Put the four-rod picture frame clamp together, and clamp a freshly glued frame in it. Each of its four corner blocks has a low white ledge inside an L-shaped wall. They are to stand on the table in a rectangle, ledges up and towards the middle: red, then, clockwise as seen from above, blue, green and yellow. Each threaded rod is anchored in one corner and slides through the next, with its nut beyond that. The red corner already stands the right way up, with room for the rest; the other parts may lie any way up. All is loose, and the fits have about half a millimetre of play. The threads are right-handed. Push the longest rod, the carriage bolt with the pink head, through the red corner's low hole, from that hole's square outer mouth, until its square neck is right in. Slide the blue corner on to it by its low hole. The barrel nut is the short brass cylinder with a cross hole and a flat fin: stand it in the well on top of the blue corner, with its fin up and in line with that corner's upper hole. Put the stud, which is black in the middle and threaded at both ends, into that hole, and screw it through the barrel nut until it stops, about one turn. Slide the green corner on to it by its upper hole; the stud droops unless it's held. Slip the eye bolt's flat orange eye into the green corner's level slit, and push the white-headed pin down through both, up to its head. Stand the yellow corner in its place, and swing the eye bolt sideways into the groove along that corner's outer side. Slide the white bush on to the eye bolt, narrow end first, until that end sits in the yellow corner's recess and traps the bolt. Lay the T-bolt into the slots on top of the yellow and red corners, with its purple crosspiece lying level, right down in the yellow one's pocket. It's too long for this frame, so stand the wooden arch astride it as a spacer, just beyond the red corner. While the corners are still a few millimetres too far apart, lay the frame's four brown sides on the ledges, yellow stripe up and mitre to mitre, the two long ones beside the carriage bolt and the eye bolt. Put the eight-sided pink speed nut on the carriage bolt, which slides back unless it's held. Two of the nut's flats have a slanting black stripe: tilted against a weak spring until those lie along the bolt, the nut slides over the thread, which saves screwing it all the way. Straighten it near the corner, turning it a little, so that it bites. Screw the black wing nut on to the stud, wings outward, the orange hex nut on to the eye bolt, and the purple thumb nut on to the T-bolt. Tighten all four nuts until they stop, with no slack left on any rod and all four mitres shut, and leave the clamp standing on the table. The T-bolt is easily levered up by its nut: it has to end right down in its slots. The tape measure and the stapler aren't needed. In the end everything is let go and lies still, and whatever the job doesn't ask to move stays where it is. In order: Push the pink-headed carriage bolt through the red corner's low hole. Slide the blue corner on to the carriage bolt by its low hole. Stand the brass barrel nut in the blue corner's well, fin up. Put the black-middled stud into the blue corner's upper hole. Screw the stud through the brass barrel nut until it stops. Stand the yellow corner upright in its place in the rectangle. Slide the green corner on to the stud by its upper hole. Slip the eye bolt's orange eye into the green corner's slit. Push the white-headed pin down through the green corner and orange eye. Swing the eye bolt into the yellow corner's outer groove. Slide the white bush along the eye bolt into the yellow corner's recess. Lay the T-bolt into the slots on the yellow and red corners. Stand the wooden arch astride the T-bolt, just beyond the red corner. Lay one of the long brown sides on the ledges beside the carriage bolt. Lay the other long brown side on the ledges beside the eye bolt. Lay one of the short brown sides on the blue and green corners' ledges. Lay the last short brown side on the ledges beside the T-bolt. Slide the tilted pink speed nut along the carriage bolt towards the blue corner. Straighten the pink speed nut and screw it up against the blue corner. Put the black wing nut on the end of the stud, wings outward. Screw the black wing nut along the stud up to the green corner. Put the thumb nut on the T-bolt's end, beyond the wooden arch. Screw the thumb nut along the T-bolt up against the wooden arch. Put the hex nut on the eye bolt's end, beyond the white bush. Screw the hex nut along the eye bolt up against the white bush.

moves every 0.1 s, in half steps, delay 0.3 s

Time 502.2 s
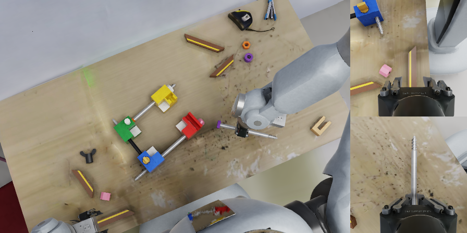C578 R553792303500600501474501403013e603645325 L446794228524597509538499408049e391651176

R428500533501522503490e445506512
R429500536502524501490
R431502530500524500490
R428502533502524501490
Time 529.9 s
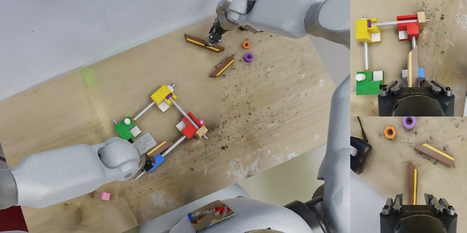C578 R531795384476597511464501407048e592658328 L483784281521597515561500420024e403652245

L518514540
L507510525
L509510515500496500490e531482530
L514514512e539478537
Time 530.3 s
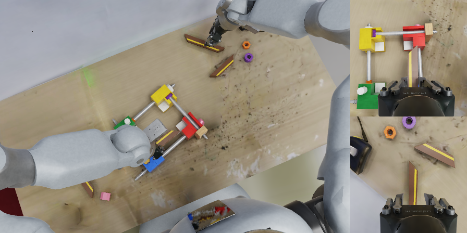C578 R531795384476597511464501407048e592658328 L489786290520597516564499423024e411652255

L509512515
L504512510
L508510507500498500490e522492520
L508508507e524488521
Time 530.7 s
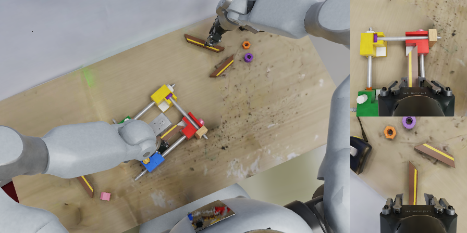C578 R531795384476597511464501407048e592658328 L492788294520597517566499425024e417650261

L501506507
L502506505500498500490
L506506502
L507506503
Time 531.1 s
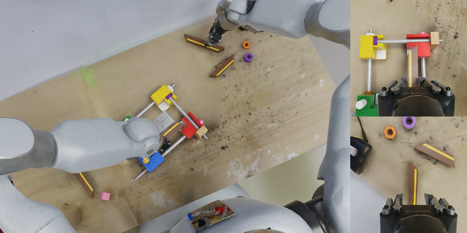C578 R531795384476597511464501407048e592658328 L494790296520596517566500425024e421649264

L505504504e513496510
Le510494506
L496502498
L497502497
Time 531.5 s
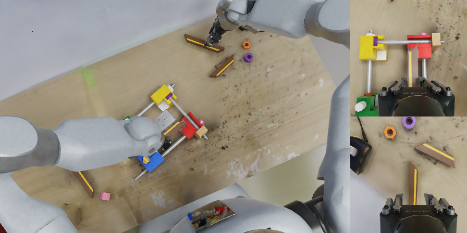C578 R531795384476597511464501407048e592658328 L494791297520596517567500426024e422650265

L499502497
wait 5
L500504496
L500508494
L502510496
L500508500
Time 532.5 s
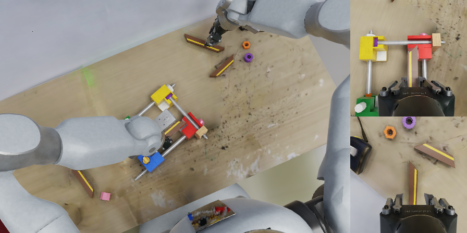C578 R531795384476597511464501407048e592658328 L495791297520596517567500426024e423649266

L499506502
L500506500
L500506500
L500506500
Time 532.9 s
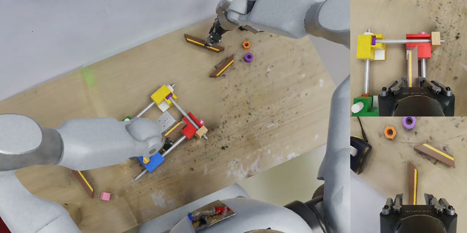C578 R531795384476597511464501407048e592658328 L495793296520596517567499426024e423651266

L500510500
L503514499
L500520500
L499522502
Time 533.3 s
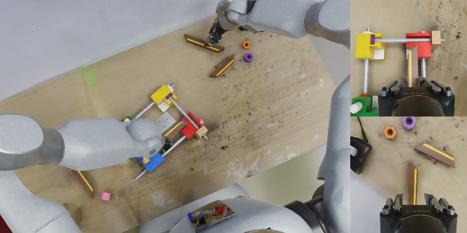C578 R531795384476597511464501407048e592658328 L495794296520596517567499426024e424652266

L500518500
L499510502
L499508502e495516496
L502510501e495518496
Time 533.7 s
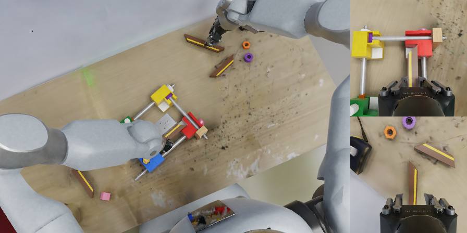C578 R531795384476597511464501407048e592658328 L495798296520596517567499426024e424655267

L502510501
L501508503
L501508503
L502508501
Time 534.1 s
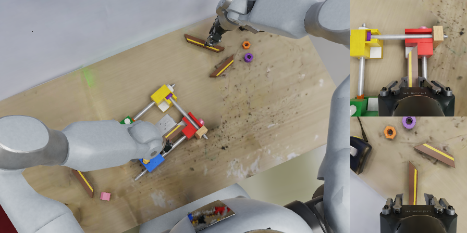C578 R531795384476597511464501407048e592658328 L495800296520597517567499426024e424657267

L503504499
hold
hold
hold
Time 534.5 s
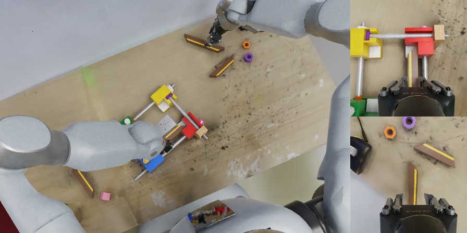C578 R531795384476597511464501407048e592658328 L495802296520596517567499426024e424659267

R498520504 L502500501500500500514
R497540507 L500500500500500500514
R494550504 L500500500500500500512
R492546503
R487540501 L498476495
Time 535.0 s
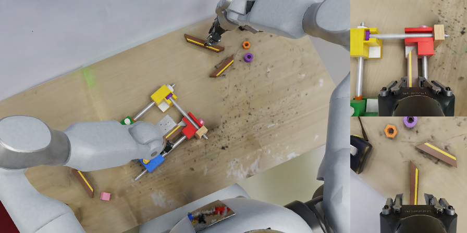C578 R530798385476596511464502407048e591660328 L495802296520596517567499426029e424659267

R486540498 L496452490
R490524498498502499460 L486438486498494499513
R498508499498502499460 L476438479496488498513
R501500503500500500462 L478454485498492499509
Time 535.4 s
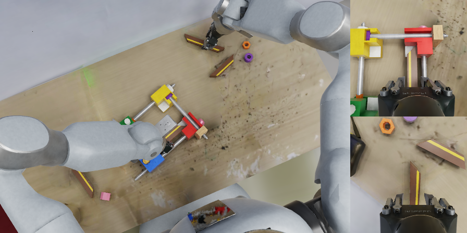C578 R529806385476597511464502407048e586667328 L495801295520597517567499426037e424658267

R500500500500500500476 L468474478494482500500
R500500500500500500476 L450486473489470500500
R502500501500500500476 L440494471491466501500
L441498469492466499500e469484464
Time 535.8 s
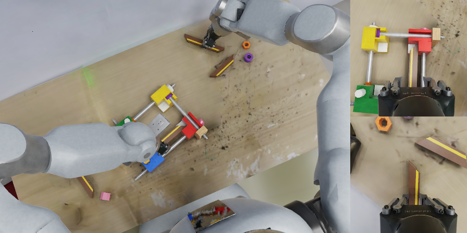C578 R528808385476597510464501407024e584669328 L491789293519597517571498430049e418649262

L444500468490466498500e473484465
L440498473491466501500
L440500471491464501500
L443500470491464501500
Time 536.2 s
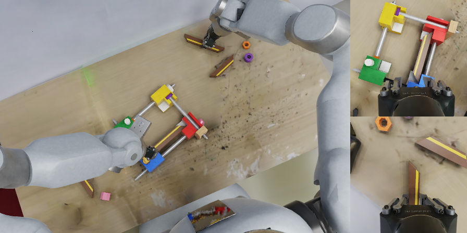C578 R528808385476597510464501407024e584669328 L478788286516598514587493452050e410646253

L442500472491466501500
L440500471491466501500
L440500471493464501500
L440500471493464501500
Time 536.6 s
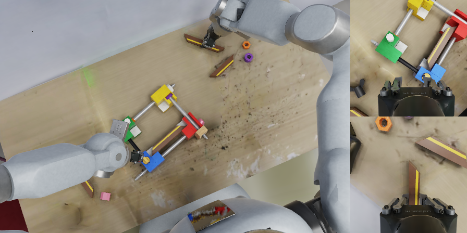C578 R528808385476597510464501407024e584669328 L467788281512599511596491474050e404645245

L443500470493466501500
L440500471494464504500
L440500471494464504500
L443498470493466501500e476510436
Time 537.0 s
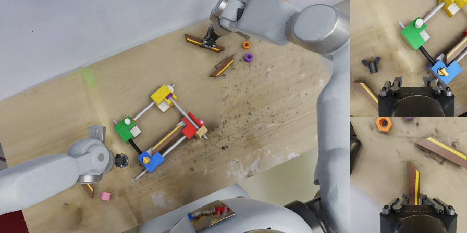C578 R528808385476597510464501407024e584669328 L454788274509599508600491504050e398645233

L440502471495464502500e477514434
L442504474495464502500
L446510474494468504500
L452514480496474505500
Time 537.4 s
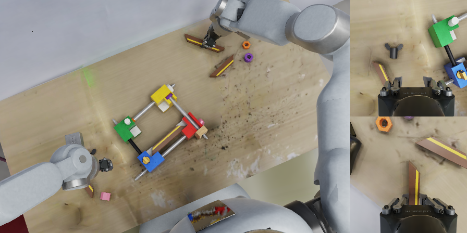C578 R528808385476597510464501407024e584669328 L442788268505600505595494530050e393645222

L465514481497478503500e491520464
L476508486497486501500e492518467
L483508493500490500500
L483510493500490500500
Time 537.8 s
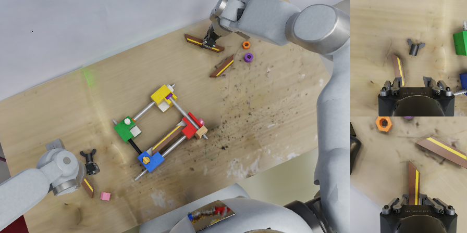C578 R528808385476597510464501407024e584669328 L432790263502600502587497550050e391647214

L484510491497488501500
L486508492499490502500
L489506495e497512486
L492506493500494500500
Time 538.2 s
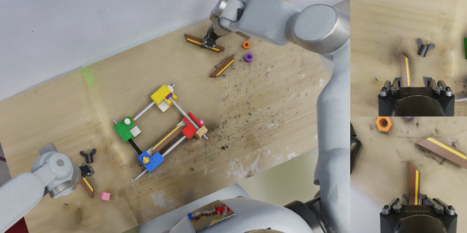C578 R528808385476597510464501407024e584669328 L428792261501600501582498557050e390649210

L491506496498494499500
L491504496497494501500
L490504498
L496502498500498500500e498510488
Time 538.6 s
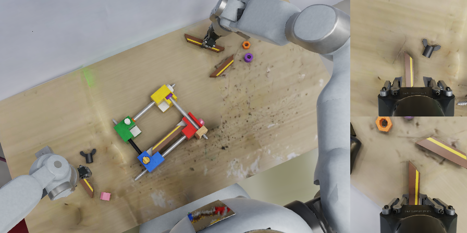C578 R528808385476597510464501407024e584669328 L426793259501600501580499560050e390651208

Le499510487
hold
hold
hold
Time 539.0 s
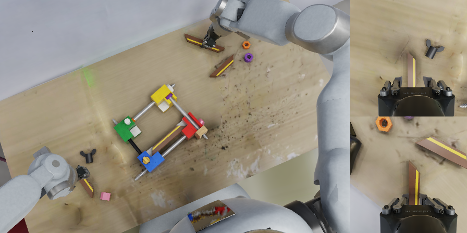C578 R528808385476597510464501407024e584669328 L425794259500600500578500562050e389652207

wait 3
R493470495
R489440491
R478414480502492501490
R473406465500486500490
R463418442498476499490
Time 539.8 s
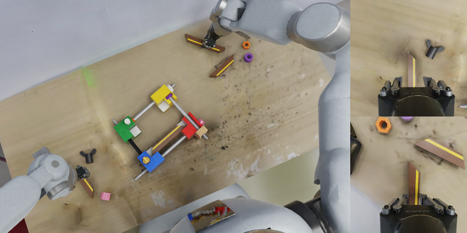C578 R528807384477597510463501407024e585668328 L425794259500600500578500562050e389652207

R452432426499468497490
R453464420499468497490
R453486429498470499490
R463498437498474499490
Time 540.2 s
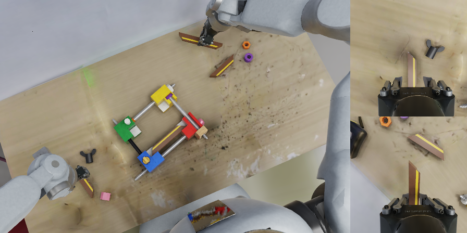C578 R522788377476597508475502403024e589653329 L425794259500600500578500562050e389652207

R462498441500474500490
R459498438500472500490
R461498437498474499490
R460498438498474499490
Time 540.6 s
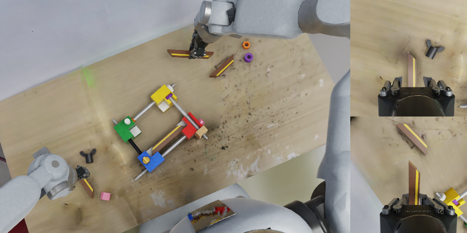C578 R513785364476597503496502400024e586648329 L425794259500600500578500562050e389652207

R459498438500474500490
R460498440500474500490
R460500440498474499490
R460500438498474499490
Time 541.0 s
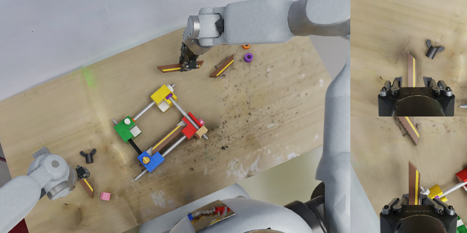C578 R505785352476597498515501401024e581646329 L425794259500600500578500562050e389652207

R460498440500474500490
R460498440500474500490
R457498437500474500490
R460500440498474499490e470510499
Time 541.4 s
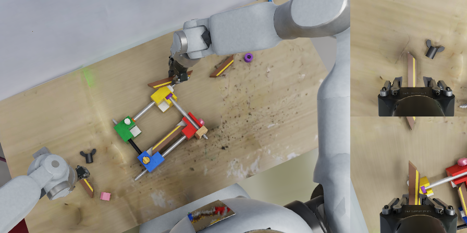C578 R497785340477597493533501405024e574645329 L425794259500600500578500562050e389652207

R460508440497474501490e472520499
R463518444499478502490
R467518448500480500490
R473512461500484500490
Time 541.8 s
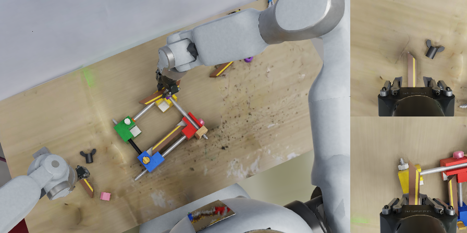C578 R489785328479597488550501413024e567646328 L425794259500600500578500562050e389652207

R480512470499488502490e491526501
R485514479499490502490e501532503
R489514478498494499490
R489510485
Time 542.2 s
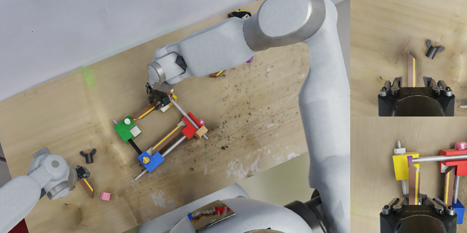C578 R483788319480597486561501421024e561649328 L425794259500600500578500562050e389652207

R490508487500496500490
R493506491e508524501
R495506491500496500490e514526503
R494506489
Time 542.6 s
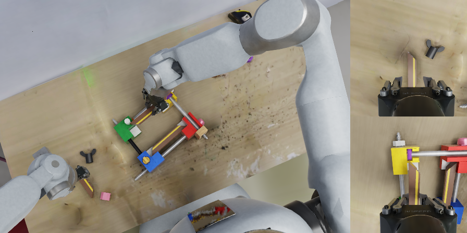C578 R481791316480597484564501423024e560653328 L425794259500600500578500562050e389652207

R493506491499498502490
R494506493500496500490
R496504494
Re506512500
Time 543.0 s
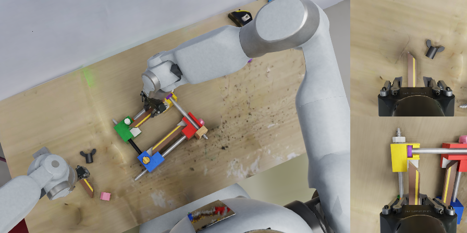C578 R480792314480597484566501425024e561657328 L425794259500600500578500562050e389652207

Re510510502
hold
hold
hold
